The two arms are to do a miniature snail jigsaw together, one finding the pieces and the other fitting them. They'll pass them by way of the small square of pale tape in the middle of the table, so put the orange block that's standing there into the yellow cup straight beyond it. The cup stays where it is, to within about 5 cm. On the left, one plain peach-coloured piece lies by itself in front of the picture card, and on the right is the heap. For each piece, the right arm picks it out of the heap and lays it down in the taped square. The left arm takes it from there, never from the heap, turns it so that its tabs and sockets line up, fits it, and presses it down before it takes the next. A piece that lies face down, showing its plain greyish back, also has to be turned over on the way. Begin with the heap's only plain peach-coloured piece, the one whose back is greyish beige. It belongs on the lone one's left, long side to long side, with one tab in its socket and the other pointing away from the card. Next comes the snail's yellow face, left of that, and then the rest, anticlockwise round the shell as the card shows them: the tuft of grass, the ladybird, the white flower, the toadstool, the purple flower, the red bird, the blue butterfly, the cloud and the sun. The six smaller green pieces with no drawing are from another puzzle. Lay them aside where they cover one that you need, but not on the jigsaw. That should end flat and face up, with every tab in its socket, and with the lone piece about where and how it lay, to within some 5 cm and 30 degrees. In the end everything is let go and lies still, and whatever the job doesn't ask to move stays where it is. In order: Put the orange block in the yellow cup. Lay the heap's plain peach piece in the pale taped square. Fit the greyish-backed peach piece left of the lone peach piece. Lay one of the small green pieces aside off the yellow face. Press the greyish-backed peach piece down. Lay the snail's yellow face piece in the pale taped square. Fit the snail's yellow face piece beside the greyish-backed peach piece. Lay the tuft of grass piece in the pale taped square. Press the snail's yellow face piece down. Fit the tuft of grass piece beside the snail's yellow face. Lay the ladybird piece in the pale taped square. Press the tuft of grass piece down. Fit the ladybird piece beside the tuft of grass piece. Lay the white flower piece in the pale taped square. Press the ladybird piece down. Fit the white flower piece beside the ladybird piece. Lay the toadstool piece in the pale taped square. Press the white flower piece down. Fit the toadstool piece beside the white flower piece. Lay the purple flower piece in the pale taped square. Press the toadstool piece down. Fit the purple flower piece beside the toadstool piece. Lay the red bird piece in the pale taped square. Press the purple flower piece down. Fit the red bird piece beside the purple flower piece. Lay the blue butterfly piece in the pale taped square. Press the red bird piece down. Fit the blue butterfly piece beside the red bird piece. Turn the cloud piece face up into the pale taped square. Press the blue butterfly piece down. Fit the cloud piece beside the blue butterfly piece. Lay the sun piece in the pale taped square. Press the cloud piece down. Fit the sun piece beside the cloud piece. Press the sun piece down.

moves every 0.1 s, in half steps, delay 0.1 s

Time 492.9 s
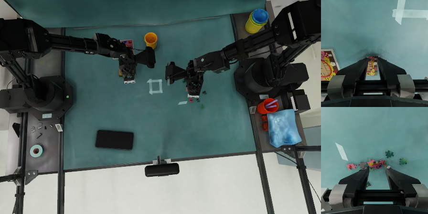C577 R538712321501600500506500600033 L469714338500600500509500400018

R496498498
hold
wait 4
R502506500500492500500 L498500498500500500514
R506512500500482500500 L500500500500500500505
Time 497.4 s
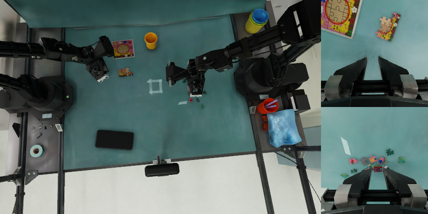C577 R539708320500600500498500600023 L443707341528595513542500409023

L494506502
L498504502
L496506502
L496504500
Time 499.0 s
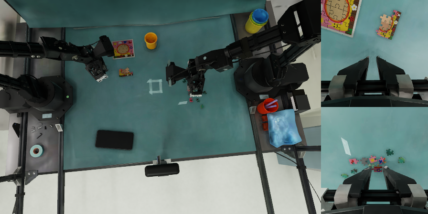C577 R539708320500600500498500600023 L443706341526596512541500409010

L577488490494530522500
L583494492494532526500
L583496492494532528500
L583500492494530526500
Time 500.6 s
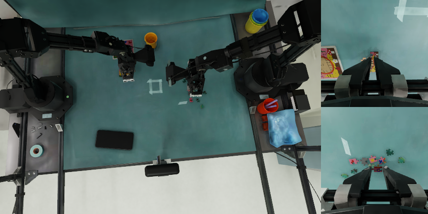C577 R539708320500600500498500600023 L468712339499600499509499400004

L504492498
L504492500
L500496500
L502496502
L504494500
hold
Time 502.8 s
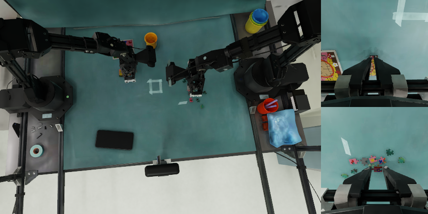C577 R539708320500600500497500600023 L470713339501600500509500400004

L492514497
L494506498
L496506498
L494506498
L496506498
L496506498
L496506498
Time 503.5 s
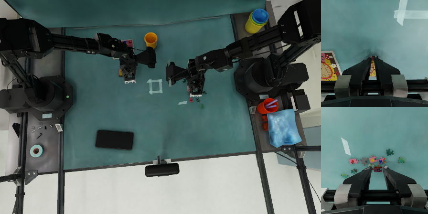C577 R539708320500600500497500600023 L470715339499600500508500400004

L496506498
L496506498
L496506498
L494506498
L494508498
L496506498
L496506498
L494508498
L498498500500500498500
L502492500
L506482502500500494500
L508474503503500492500
L498472504503496490526
L488472503503494488526
R476502500 L458478505503486484516
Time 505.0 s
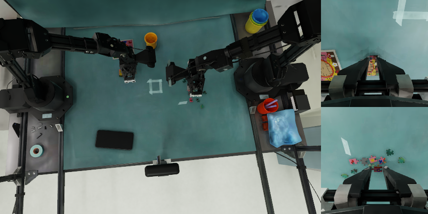C577 R539708320500600500497500600023 L470713339501600501509501400022

R454502502 L437480507506480478500
R420506502500498500500 L415480512506470474500
R395510504500496500500 L403480515508466471500
R381510507 L403484511508464473500
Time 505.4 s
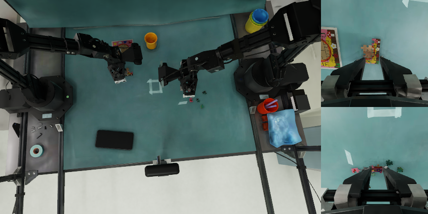C577 R529708320499600500496500600023 L458711339513599504521502402030

R377508509500496500500 L407486511506466472500
R381506509500496502500 L427490508506474478500
R391508508500496502500 L441494508503478484500
R415508508 L468496504503488490500
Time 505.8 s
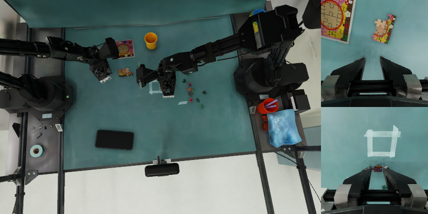C577 R508710320499600500493500600023 L444708340526596511538501407030

R433508507500498500500 L482500503500492496500
R461512507 L492502501
R479514508 L494502502
R491512507 L492502501
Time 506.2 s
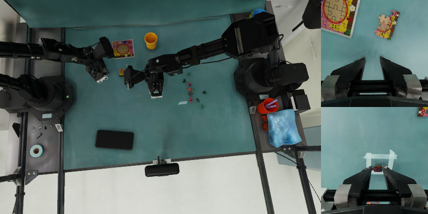C577 R498712320499600500491500600023 L442708340528595513541500409030

R495508508 L494502504
R496504506 L494502504
R496502506
R500506506500500500500
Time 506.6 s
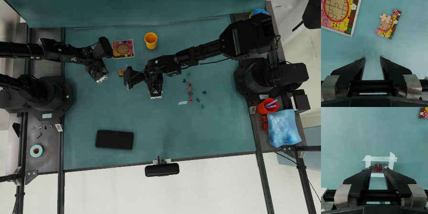C577 R498714321499600500491500600023 L441708341528595513542500409030

R502506506
R502506506500502498500
R502508504
R502504506
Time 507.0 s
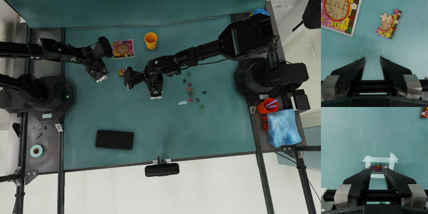C577 R498715321500600500491500600023 L441708341528595513542500409030

R500500506
R500498504
R500500506
R500498506
R500500506
hold
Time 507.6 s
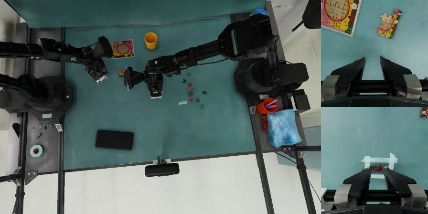C577 R498715321500600500491500600023 L441708341528595513542500409030

hold
hold
hold
R500500500500500500514
R500500500500500500509
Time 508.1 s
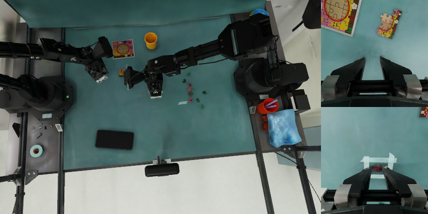C577 R498715321500600500491500600025 L441708341528595513542500409030

hold
hold
hold
hold
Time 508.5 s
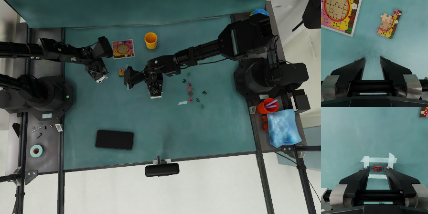C577 R498715321500600500491500600032 L441708341528595513542500409030

hold
R498490498
R494484500500500504500
R492476499
R488468501499500508500
R496464498499504508500
R502464496499508508500
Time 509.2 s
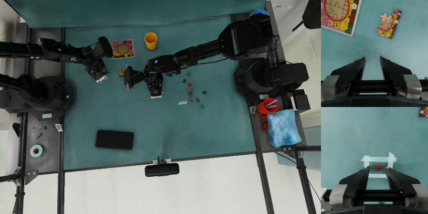C577 R497713321499600500492500600032 L441708341528595513542500409030

R529472490500526504500
R556484482498540502500
R580486476498558500493 L523488492500506504500
R597488467498570500493 L541478485498514506500
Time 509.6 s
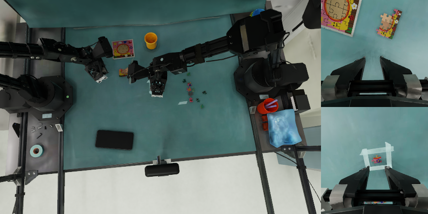C577 R503711321498600499513501599030 L441708341528595513542500409030

R611488460498576500500 L580472474495522510500
R615490461498576500500 L603478464495526514500
R621494463498578498500 L617484459495528516500
R623498463500578496500 L620488457495526518500
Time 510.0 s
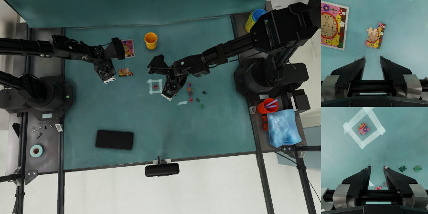C577 R521709316498600499561502579025 L453704337522597507531500405030

R623498463500576496500 L619492459495524518500
R623500465500572496500 L619494459497520518500
R611502470500560496500 L618498457497518518500
R600504478500550496500 L620498455497518516500
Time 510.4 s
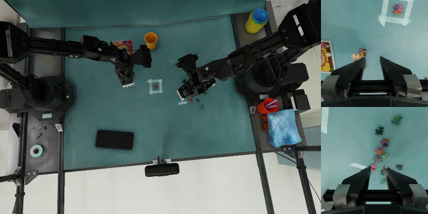C577 R541708310498600499592502539025 L473703330511599502518500402030

R577506484502534496500 L613502458499514514500
R561506487502524496500 L605504462499512514500
R540510495502510494500 L583508468499510510500
R526510500502502494500 L562512475500506506500
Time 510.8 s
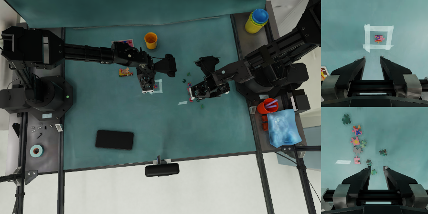C577 R552707307498600498599503516025 L491706324501600500509500400030

R516510501 L539522483
R514508501 L527530488
R514510501502496496500 L519518491
R516510501502496494500 L517500491
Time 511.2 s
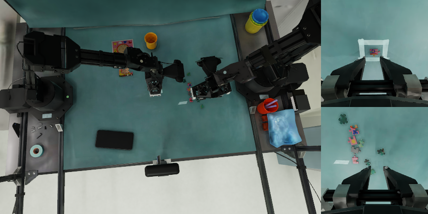C577 R553707307498600499599502515025 L496712322497600499508500400030

R512508501 L515490491
R508506501 L513488491
R506506500 L513488491
L513486489
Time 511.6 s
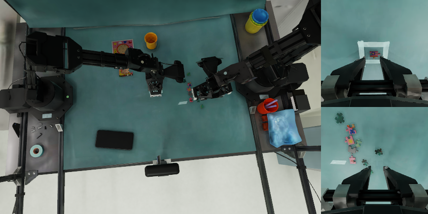C577 R554708307499600499599501516025 L497713322498600499508500400030

L511490493
L506492496
L504494500
L500496502
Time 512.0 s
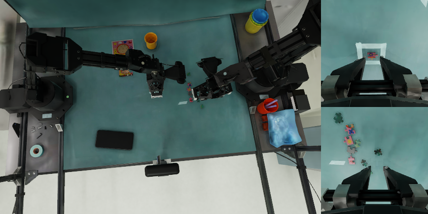C577 R554708307500600499599500516025 L498712321499600500507500400030

L502494500
L502494500
L500496500
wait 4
L502504502500500496500
L506510502500498494500
L504512502
L498512500
L492514501500500504500
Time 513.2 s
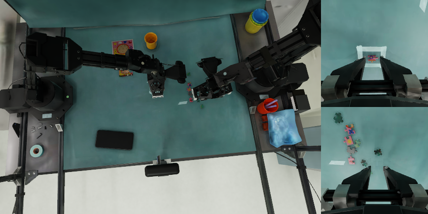C577 R554708307500600500599500516025 L500712321503600500508500400030

L492512501
L490516499
L490518501
L490520501500500506500
L488524501499500508500
L488524501500500506500
L490524501500500506500
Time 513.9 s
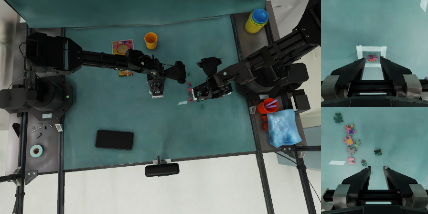C577 R554708307500600500599500517025 L499712321502600500508500400030

L490522499
L490520499
L490522499
L488522499500500506500
L492518501
L494510502
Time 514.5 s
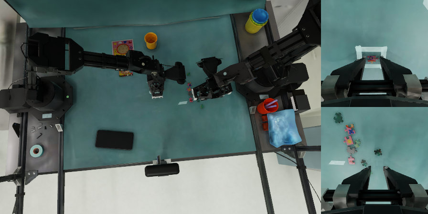C577 R554708307500600500599500517025 L499714321501600500508500400030

L496506500
L500500500
hold
hold
L500502500500500500488
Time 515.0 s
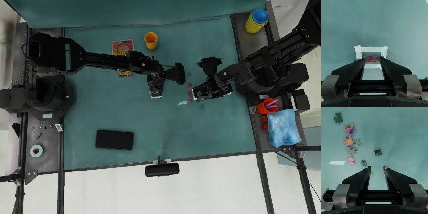C577 R554708307500600500599500517025 L498715321500600500508500400030

L500500500500500500488
L500500500500500500493
hold
hold
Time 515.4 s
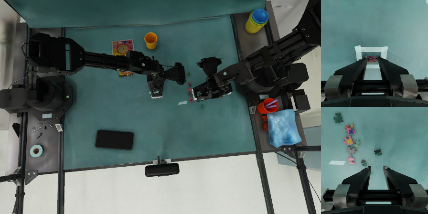C577 R554708307500600500599500517025 L498715321500600500508500400023

hold
L504492500500500498506
L506484502
L508476503500500494500
L512468501501500492500
L506464504501500492500
L497458508500500494500
L470466526
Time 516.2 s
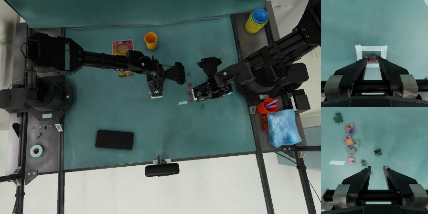C577 R554708307500600500599500517025 L498714321500600500508500400023

L448470544500502496500
L425474566
L408478579500500498500
L402482579
